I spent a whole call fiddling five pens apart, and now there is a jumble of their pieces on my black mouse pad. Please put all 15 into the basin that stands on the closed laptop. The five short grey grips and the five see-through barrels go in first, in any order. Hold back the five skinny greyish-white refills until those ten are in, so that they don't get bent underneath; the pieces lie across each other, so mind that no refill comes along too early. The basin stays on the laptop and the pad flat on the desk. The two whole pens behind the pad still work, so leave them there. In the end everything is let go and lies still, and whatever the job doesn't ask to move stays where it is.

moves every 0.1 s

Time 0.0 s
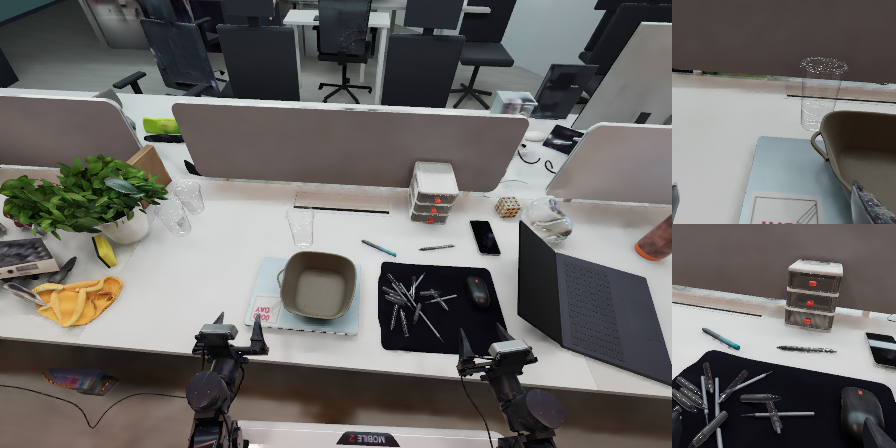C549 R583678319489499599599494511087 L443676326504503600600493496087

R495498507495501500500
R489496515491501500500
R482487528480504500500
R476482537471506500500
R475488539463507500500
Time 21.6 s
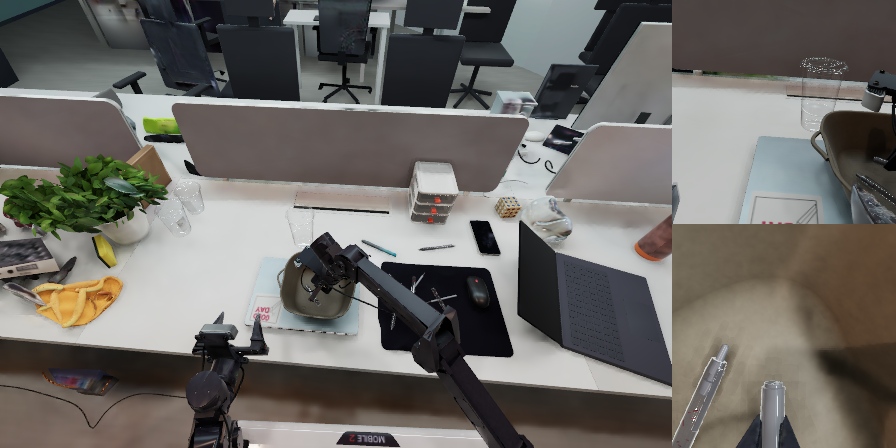C549 R488706364468589532556490582010 L443676326504503600600493496086

R497504504
R498502503
R498502503
R498502503
R498502503
R499501502
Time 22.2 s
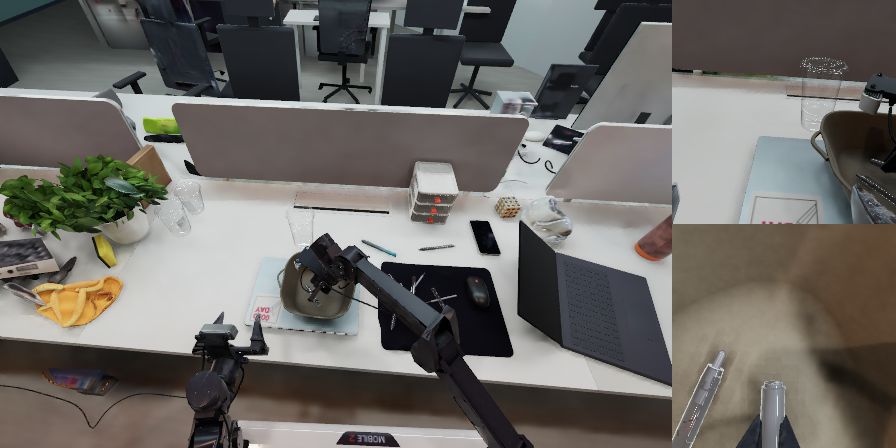C549 R488707365467589533556490582010 L443676326504503600600493496086

hold
hold
hold
hold
R500499500500500500514
R500498500501500500512
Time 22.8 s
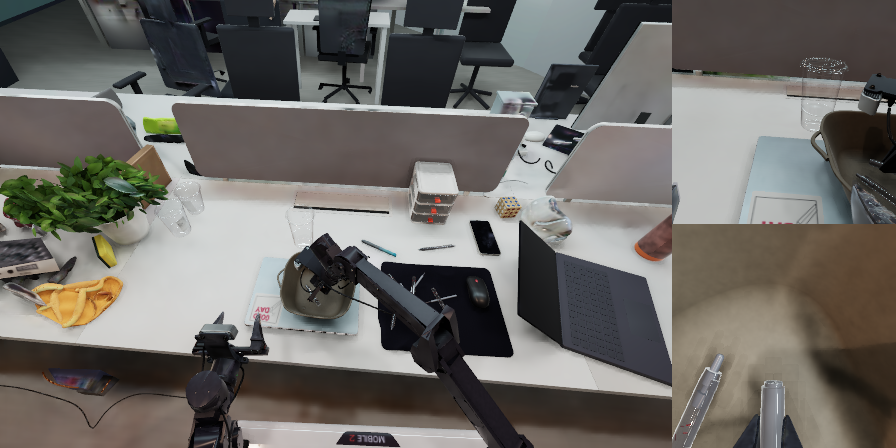C549 R488708365467588533556490582016 L443676326504503600600493496086

R503490500500501500508
R506481499
R521463497
R536453495
R552452494499502499500
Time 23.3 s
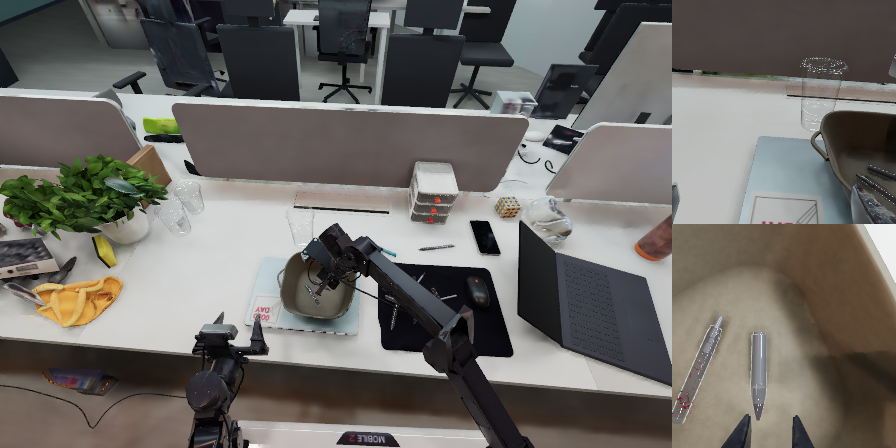C549 R496693363468589534558490581021 L443676326504503600600493496086

R564463492497504498500
R571481491494506497500
R573490491494507497500
R572499490493508497500
R571504490493508497500
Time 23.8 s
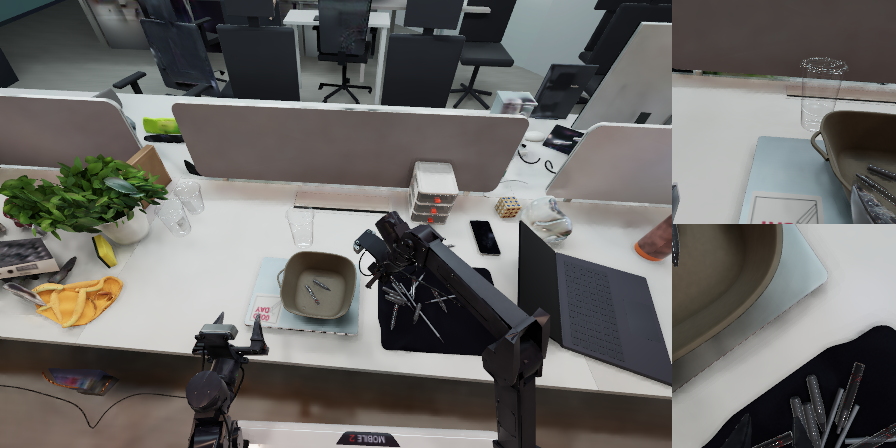C549 R532685359477593530569494572021 L443676326504503600600493496086

R571511491493509497500
R570515491493509497500
R569520492493508497500
R568524492494507497500
R562527492495506498500
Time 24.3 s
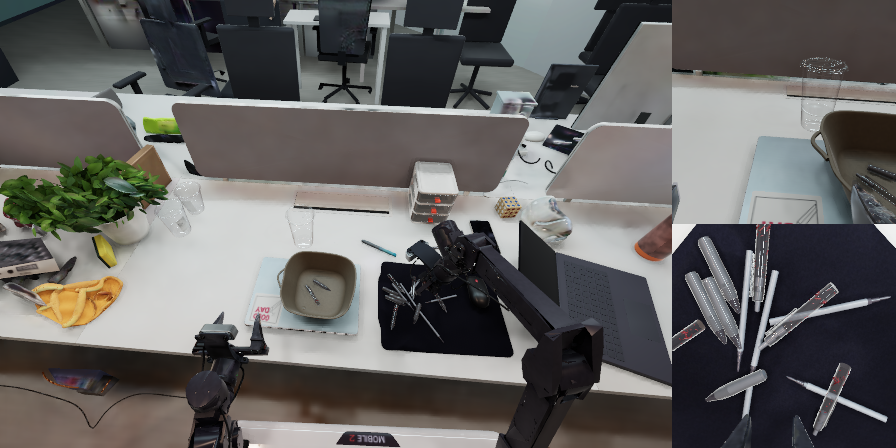C549 R567694353488597522580497559021 L443676326504503600600493496086

R555528493496504499500
R537521496498502500500
R523515498
R508506499
R501502499
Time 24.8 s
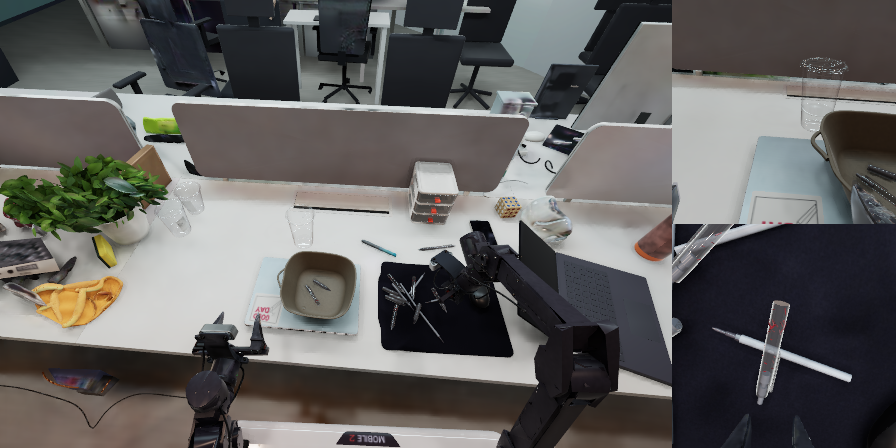C549 R582702351490597520583497556021 L443676326504503600600493496086

R498500499
R498500498
R497500498
R498500498
R498500498
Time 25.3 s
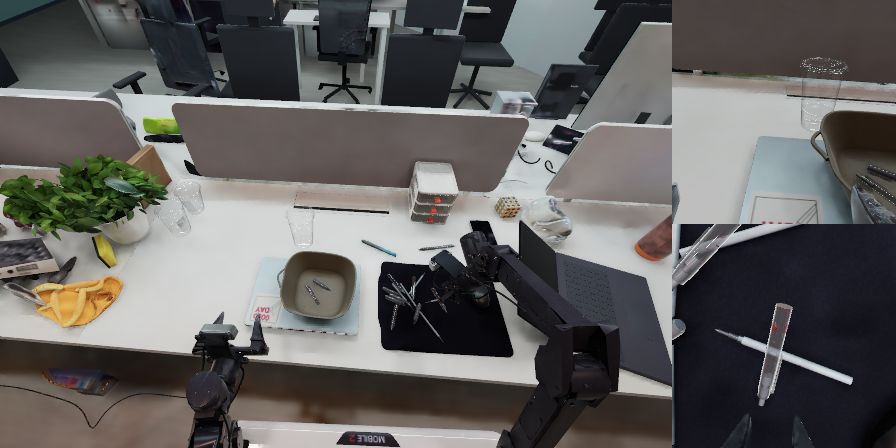C549 R581702352489597520582498557021 L443676326504503600600493496086

R499501498
hold
hold
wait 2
R498508501499506500500
R496516502499511500500
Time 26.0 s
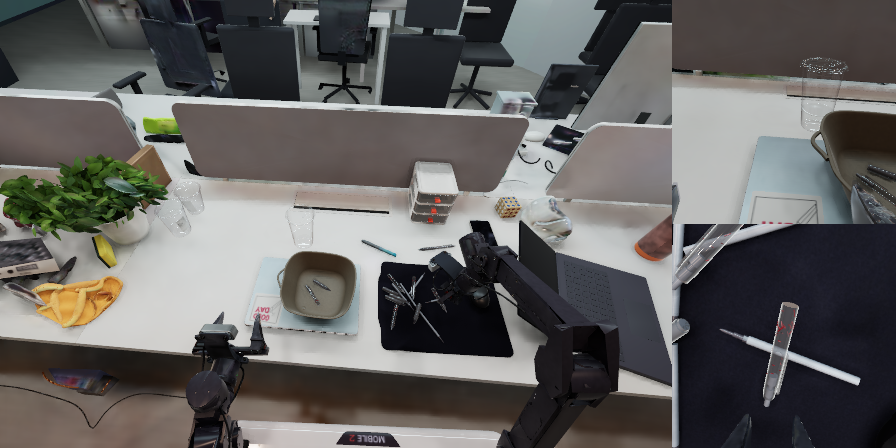C549 R581702351488597520583499556021 L443676326504503600600493496086

R497525503499516499500
R500530504500519499500
R502527505501513499500
R502522505501507499500
R502515505501503499500
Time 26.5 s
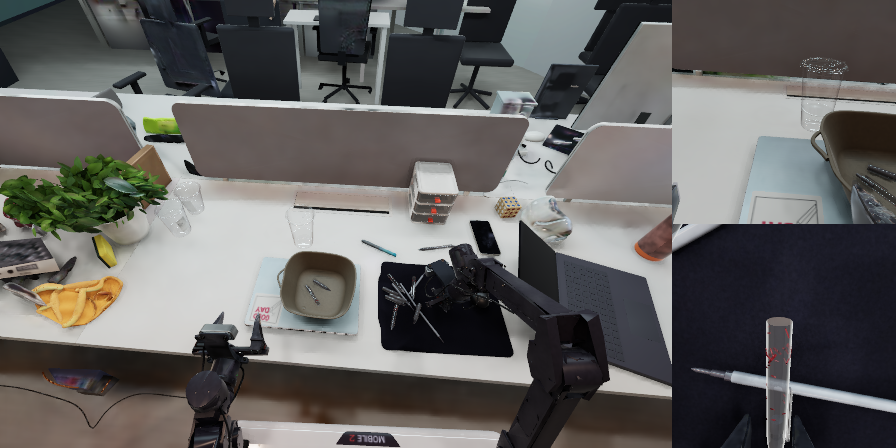C549 R579714351492598520592499540021 L443676326504503600600493496086

R502511503
R502506503
R502504502
R502503502
R502503502
R502503502
